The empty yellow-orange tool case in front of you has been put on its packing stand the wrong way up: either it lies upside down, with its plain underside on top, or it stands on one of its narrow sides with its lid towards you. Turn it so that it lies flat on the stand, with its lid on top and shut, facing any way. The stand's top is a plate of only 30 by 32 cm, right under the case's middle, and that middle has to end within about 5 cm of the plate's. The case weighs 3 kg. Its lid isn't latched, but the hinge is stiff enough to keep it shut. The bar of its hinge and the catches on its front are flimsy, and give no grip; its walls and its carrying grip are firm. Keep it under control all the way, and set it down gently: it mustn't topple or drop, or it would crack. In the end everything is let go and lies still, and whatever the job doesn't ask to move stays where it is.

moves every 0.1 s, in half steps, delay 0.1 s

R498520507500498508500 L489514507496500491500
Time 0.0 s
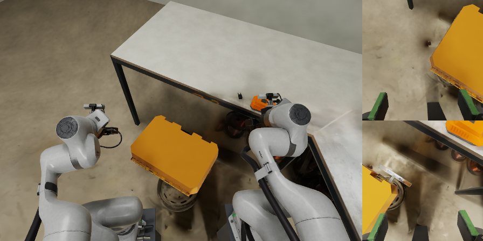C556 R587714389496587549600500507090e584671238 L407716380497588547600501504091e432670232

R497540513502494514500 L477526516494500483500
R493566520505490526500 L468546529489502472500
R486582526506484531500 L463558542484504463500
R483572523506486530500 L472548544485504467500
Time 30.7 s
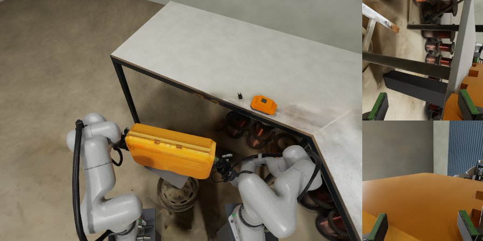C556 R536815392426444537450583526091e643750347 L431840420587549499549413500091e402704367

hold
Re500500500
Re500500500
R520490505 L500494515500504498500
R538478513499500504500 L503486526501508496500
R562454515 L492462535500508494500
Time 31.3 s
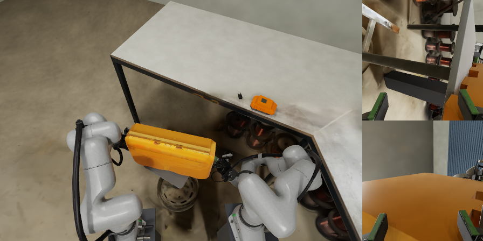C556 R537815393426444537450583525091e643749346 L431839421587549499549413499091e402704367

R578432515 L481444540497504495500
R585404501e556408453 L467420531
R583382487e562390436 L458398521
R559386479504502499500 L467384507499500490500
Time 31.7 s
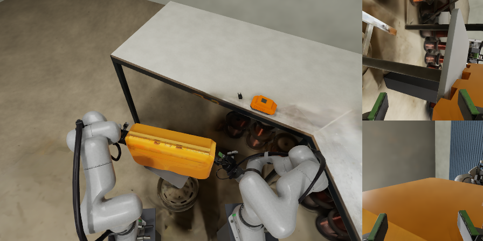C556 R547808396427442537449582526091e647743342 L428833427588548497548412497091e402703367

R531404477503506495500 L478380495503498481500
R504412474503508489500 L490364484508496467500
R485412475505510486500e531416444 L495350472512494458500
R479410476508514483500e530416439 L498342469516492450500
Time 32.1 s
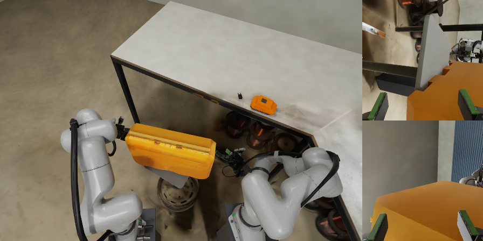C556 R554795394428442538450581529091e654732334 L425817428591540498540409495091e399697364

R482408478510516483500 L501338471519490446500
R485414473510518483500 L506348476523488445500e440462451
R482422472510518483500e516422442 L509358479523488445500e443472457
R477432475510520483500e512430449 L513372480524488442500
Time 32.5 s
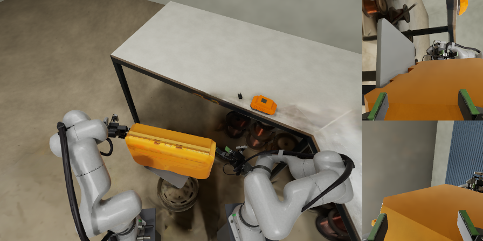C556 R552783393427444540457582536091e658723326 L424796425599517501517402489091e392692359

R477438481510520483500 L513382480524488442500
R475448484508522483500 L516398481525486444500
R474456486508522483500 L516412481523486445500
R470464487508520483500 L516430483522486443500
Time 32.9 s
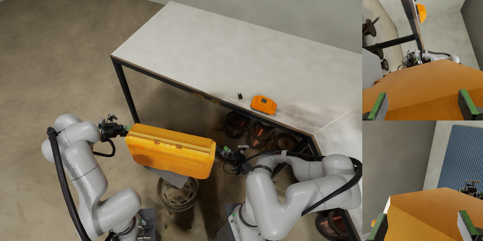C556 R549775390427446542465582545091e659717319 L426780422599490505491403479091e386692355

R468470490508520483500 L516442483522486443500
R471478491506518484500e500474484 L513458488521486447500
R473484492505518486500e500482484 L510468491519488452500
R480488495503516489500 L503478495515488463500
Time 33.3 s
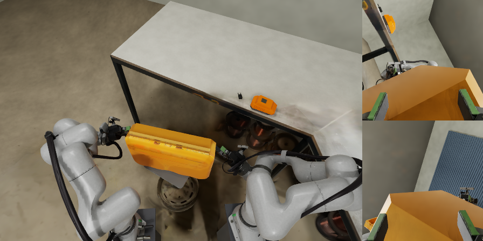C556 R545771389426449545474582551091e660714317 L430773418594466505469410470091e382697355

R486492495502514491500 L498482500513490472500
R483494496500510494500 L498484500510492481500
R478496495499508496500 L503486495507492488500
R472496497500506498500 L509486496506494492500
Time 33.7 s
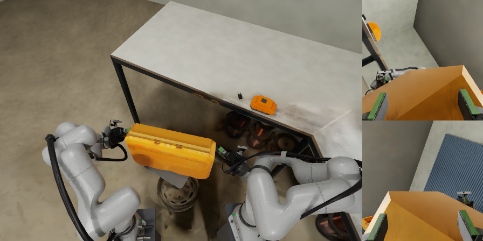C556 R543771388427451546479582554091e660714315 L431772417589455506459415466091e379702356

R468498502500506498500 L517486494506494492500
R460498506 L528486489504494493500
R453500508 L540486486504496493500
R461500516494504501500 L542488495501496496500
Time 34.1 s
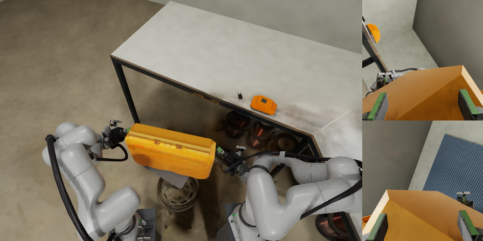C556 R540770388426451547480582554091e660715315 L431772417588454507459416465091e379703356

R474502525488504503500 L545488505495496497500
R500500500500500500500 L500500500500500500500
R500500500 L500500500
hold
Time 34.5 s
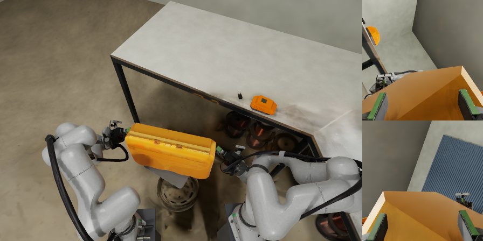C556 R540771389427452548481582554091e660716315 L431772417588453508458416465091e379703356

hold
hold
R497498497
R497498497
R494496493499502502500 L503492495504500499500
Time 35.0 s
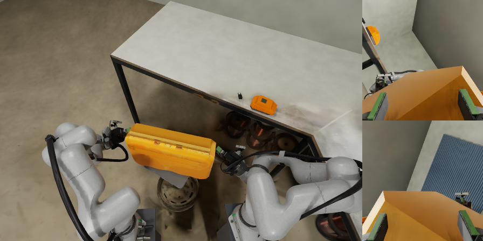C556 R540771389426452547481582554091e660716315 L431772417588453508458416465091e379703356

R491492490 L506484490507500496500
R487492491 L508484490507500496500
R486494493 L512484489507500496500
R484496494 L515486488507500496500
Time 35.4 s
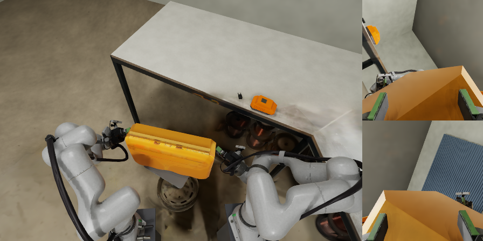C556 R540770389426451547481582554091e660716315 L431772417588453508459416465091e379703356

R482496494 L519486487507500496500
R478496495 L523486486507500496500
R474496496 L527486485507500496500
R471496501497504503500 L533486485505500497500
R468496504495504503500 L538486488503500497500
R469496514490502502500 L544486495500500498500
R469496523486502503500 L549486504494500500500
R473498540481502505500 L553488521486500502500
R477500554475502506500 L557490537480500503500
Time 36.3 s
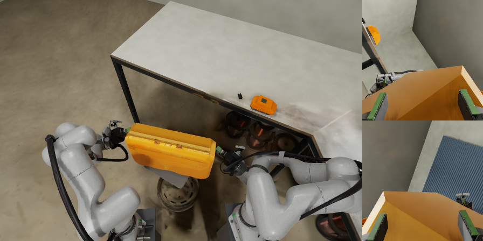C556 R540771390428452549480583552091e660716315 L431772418588453508459416465091e379703356

R481502569469500506500 L561494552472500505500
R483506579465498507500 L564498562467500508500
R488512584463496508500e497508519 L560504571464502511500
R489516579463496508500e497508519 L555508568464502511500
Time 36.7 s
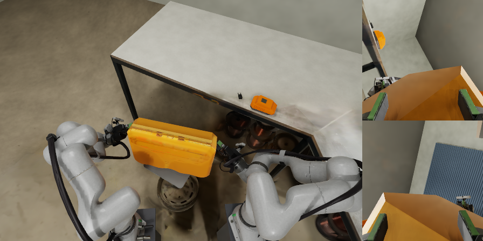C556 R542772399431456557477589540091e660716316 L433773426588456516460411476091e381702356

R491516568467496507500 L551508561468504510500
R490516558470498506500 L546508552473504509500
R487514547475498506500 L542506541477504508500
R487512538479498505500 L540504533481502507500
